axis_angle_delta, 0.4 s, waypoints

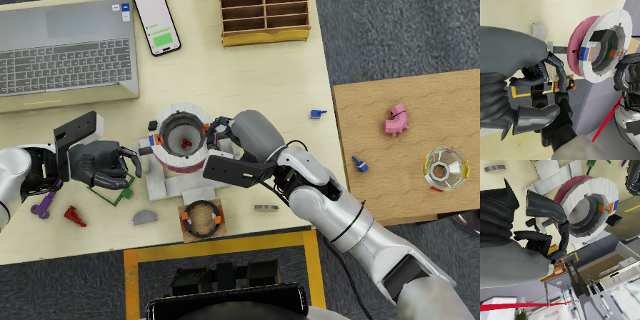R 385 -16 234, 15 82 -55, 99 -13 8, 10, tips 64 101 104, 64 117 141, 46 91 76, 21 106 83, 1 113 79. L 336 132 232, -72 -69 6, -51 59 63, 27, tips 59 -108 101, 56 -135 124, 32 -104 59, 13 -114 66, -8 -116 61. Camera 140 -43 1233, 20 -2 -98, -12 -99 0

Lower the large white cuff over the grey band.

right position: 0.0 0.0 -0.8; rotation: -0.13 -0.89 -0.44 0.2; gripper: 0.0; thumb: 0.0 0.0 0.1; index: 0.0 0.0 0.0; middle: 0.0 0.0 0.0
left position: 0.1 0.0 0.1; gripper: 3.1; thumb: 0.0 0.0 -0.1; index: 0.0 0.0 0.0
